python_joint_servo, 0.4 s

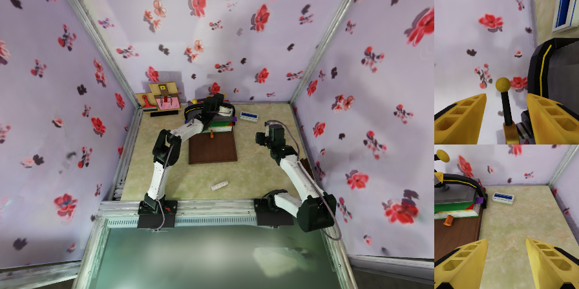R joints 11 61 45 -21 8 6, 331 -268 203, 80 0 -61, 0 -100 0, 57. L joints -33 128 102 12 -8 88, 565 -40 222, 88 -41 -25, -22 11 -97, 59. Camera -167 -2 963, 50 -1 -86, -2 -100 0
right.servo_j([0.184, 1.061, 0.777, -0.367, 0.140, 0.103])
right.gripper.move(0.057)
left.servo_j([-0.581, 2.243, 1.779, 0.213, -0.145, 1.536])
left.gripper.move(0.059)

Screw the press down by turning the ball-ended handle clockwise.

right.servo_j([0.179, 1.037, 0.800, -0.386, 0.116, 0.080])
right.gripper.move(0.058)
left.servo_j([-0.577, 2.265, 1.808, 0.199, -0.162, 1.528])
left.gripper.move(0.061)
